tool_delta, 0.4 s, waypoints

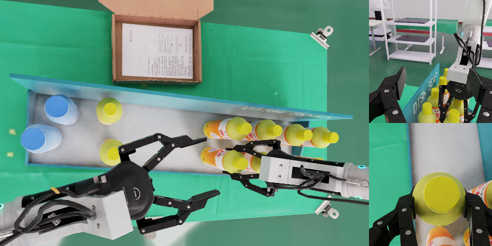R 299 694 -65, -57 82 8, 15 0 99, 48. L 157 442 -49, 97 0 25, 25 0 -97, 75. Camera 889, 26 96 3, 96 -26 0

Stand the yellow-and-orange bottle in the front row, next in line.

R499498507500501500483 L500500500500500500501
